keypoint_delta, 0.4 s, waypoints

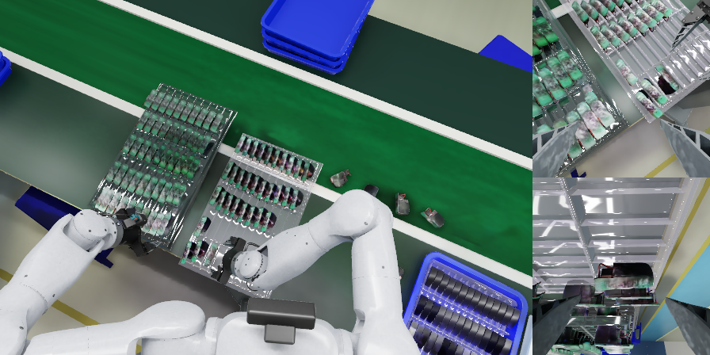R -142 1172 166, -57 79 24, -41 -2 -91, 82. L -328 1053 219, 35 91 23, 55 0 -84, 82. Camera 1258, 1 94 35, 100 -1 0

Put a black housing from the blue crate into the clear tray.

R570474520540530480482486514 L500500500502500496497500504
